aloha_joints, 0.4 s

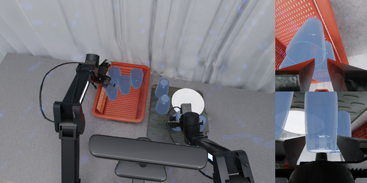R joints 12 98 40 17 3 3, 407 -177 121, 72 9 -69, -12 99 1, 62. L joints 1 137 118 -48 14 24, 557 226 144, 37 -23 -90, 44 90 -5, 23. Camera 2 22 1048, 49 3 -87, 10 -100 2
[0.024, 2.382, 2.065, -0.837, 0.242, 0.420, 0.28, 0.204, 1.714, 0.695, 0.297, 0.061, 0.060, 0.74]

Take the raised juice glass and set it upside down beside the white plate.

[0.024, 2.396, 2.026, -0.770, 0.243, 0.417, 0.28, 0.205, 1.740, 0.688, 0.330, 0.063, 0.066, 0.25]
